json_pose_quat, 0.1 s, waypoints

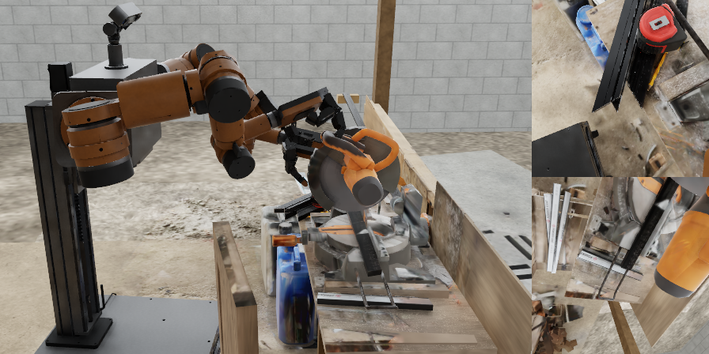R 567 -94 399, 50 -11 -86, -84 19 -51, 35, tips -94 -78 145, -99 -118 148, -72 -130 143, -37 -90 43, -19 -109 35. L 523 175 173, 0 0 -100, 94 35 0, 57, tips -95 73 150, -107 129 151, -83 148 149, -37 90 43, -19 109 34. Camera 553 -1776 902, -9 93 -34, 99 10 0
{"right": {"position": [0.567, -0.094, 0.399], "rotation": [0.166, -0.604, 0.752, -0.205], "gripper": 0.035, "thumb": [-0.094, -0.078, 0.145], "index": [-0.099, -0.118, 0.148], "middle": [-0.072, -0.130, 0.143], "ring": [-0.037, -0.090, 0.043], "little": [-0.019, -0.109, 0.035]}, "left": {"position": [0.523, 0.175, 0.173], "rotation": [0.000, -0.571, -0.821, -0.002], "gripper": 0.057, "thumb": [-0.095, 0.073, 0.150], "index": [-0.107, 0.129, 0.151], "middle": [-0.083, 0.148, 0.149], "ring": [-0.037, 0.090, 0.043], "little": [-0.019, 0.109, 0.034]}}

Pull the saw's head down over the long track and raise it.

{"right": {"position": [0.582, -0.093, 0.414], "rotation": [0.150, -0.609, 0.755, -0.193], "gripper": 0.033, "thumb": [-0.094, -0.077, 0.146], "index": [-0.100, -0.118, 0.148], "middle": [-0.072, -0.130, 0.142], "ring": [-0.038, -0.091, 0.042]}, "left": {"position": [0.524, 0.176, 0.172], "gripper": 0.056, "thumb": [-0.094, 0.072, 0.150], "index": [-0.107, 0.129, 0.150], "middle": [-0.082, 0.147, 0.149], "ring": [-0.037, 0.091, 0.042], "little": [-0.019, 0.109, 0.035]}}
